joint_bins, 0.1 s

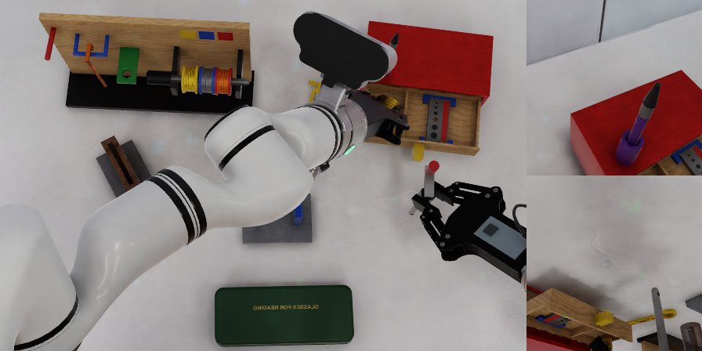R joints 6 77 -134 -94 -55 -12 -85, 358 -140 126, 56 63 -54, -74 67 1, 16. L joints -68 -122 125 38 131 32 -202, 479 -100 67, 44 -44 -78, -56 -82 14, 16. Camera 157 26 916, 26 2 -96, 7 -100 0

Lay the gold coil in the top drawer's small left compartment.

128 128 128 128 128 128 128 36 127 127 129 124 126 125 130 44
